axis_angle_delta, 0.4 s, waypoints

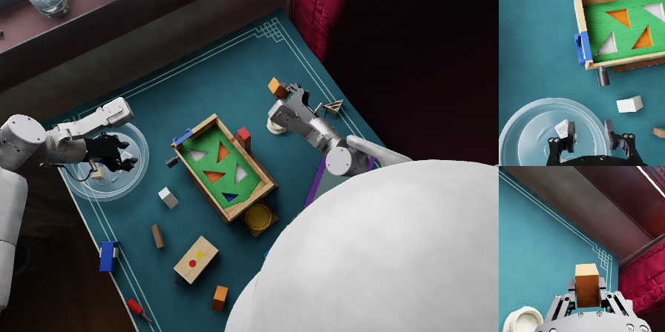R 423 -221 137, 94 0 -34, 23 -75 62, 27. L 475 178 154, -1 -45 -89, -100 0 1, 38. Camera 124 56 916, 22 -14 -97, -52 -86 0

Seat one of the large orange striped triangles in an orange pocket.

right position: -1.1 8.4 3.5; rotation: -0.75 -0.20 0.63 28.5; gripper: 1.6
left position: -2.5 -6.2 3.8; rotation: -0.11 -0.01 -0.99 12.3; gripper: 3.8
